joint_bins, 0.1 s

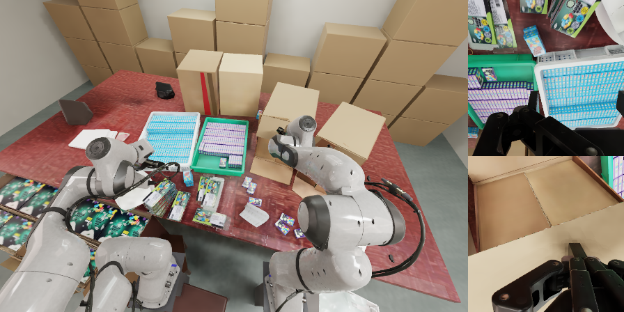R joints -2 -4 4 -129 2 162 29, 655 -283 354, 60 3 -80, 39 86 33, 0. L joints 3 -62 7 -161 4 127 6, 353 360 394, 47 2 -88, 2 100 3, 88. Camera -114 -45 1078, 64 4 -77, 9 -100 2

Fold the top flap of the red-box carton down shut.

128 133 127 131 127 128 130 0 128 128 128 128 128 128 128 254
